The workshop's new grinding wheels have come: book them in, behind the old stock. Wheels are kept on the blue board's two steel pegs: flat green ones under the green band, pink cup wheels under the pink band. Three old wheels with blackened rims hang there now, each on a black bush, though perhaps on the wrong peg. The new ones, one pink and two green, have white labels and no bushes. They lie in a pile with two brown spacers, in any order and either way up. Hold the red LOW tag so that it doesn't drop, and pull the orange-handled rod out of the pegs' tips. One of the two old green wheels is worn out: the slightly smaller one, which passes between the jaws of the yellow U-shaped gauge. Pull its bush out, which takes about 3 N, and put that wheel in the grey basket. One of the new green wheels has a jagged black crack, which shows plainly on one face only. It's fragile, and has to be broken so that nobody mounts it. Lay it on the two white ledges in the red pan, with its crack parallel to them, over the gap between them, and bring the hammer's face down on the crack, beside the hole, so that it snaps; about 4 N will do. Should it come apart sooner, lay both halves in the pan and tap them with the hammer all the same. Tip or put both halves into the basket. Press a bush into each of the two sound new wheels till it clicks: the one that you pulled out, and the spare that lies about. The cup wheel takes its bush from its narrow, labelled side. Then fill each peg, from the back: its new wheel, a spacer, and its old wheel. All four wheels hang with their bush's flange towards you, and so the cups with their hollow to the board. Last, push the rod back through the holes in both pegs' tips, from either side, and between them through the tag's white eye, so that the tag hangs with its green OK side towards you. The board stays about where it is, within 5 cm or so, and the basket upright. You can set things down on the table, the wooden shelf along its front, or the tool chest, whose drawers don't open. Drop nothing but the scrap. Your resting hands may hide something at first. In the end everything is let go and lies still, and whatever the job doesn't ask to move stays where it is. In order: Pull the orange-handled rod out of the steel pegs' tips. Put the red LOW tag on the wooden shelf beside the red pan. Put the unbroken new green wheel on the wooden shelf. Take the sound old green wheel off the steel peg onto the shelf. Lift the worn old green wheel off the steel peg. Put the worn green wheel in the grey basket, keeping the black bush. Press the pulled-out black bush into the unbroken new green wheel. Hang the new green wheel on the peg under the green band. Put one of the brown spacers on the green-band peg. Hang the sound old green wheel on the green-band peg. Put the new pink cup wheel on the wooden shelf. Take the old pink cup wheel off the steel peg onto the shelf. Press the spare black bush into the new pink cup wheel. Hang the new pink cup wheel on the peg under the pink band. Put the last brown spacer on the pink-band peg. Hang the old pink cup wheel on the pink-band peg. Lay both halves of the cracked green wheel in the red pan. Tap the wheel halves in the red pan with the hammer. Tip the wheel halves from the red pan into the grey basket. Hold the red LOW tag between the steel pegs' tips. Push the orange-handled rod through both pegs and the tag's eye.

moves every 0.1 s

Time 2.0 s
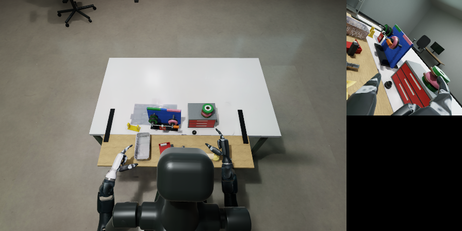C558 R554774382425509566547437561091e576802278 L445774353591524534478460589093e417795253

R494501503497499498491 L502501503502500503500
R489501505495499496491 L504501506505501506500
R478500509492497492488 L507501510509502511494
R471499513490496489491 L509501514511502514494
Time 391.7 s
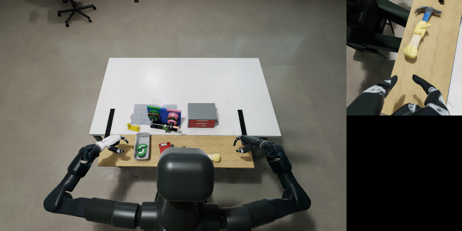C558 R585771364453587484474504597026e636746291 L430772366548586484528502596050e374740288

done
